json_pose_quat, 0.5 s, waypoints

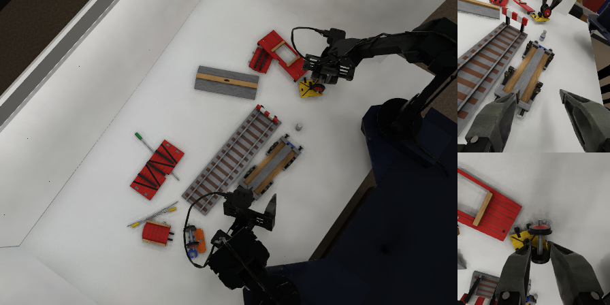R 246 -318 53, 0 -2 -100, -93 -38 0, 24. L 185 85 68, 4 -83 -56, -91 -26 32, 69. Camera 177 251 1280, 13 -17 -98, -80 -60 0
{"right": {"position": [0.246, -0.318, 0.053], "rotation": [0.007, 0.830, -0.558, 0.007], "gripper": 0.024}, "left": {"position": [0.185, 0.085, 0.068], "rotation": [0.385, 0.746, -0.470, 0.272], "gripper": 0.069}}

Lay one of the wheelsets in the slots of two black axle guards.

{"right": {"position": [0.246, -0.318, 0.046], "rotation": [0.006, 0.830, -0.558, 0.008], "gripper": 0.022}}
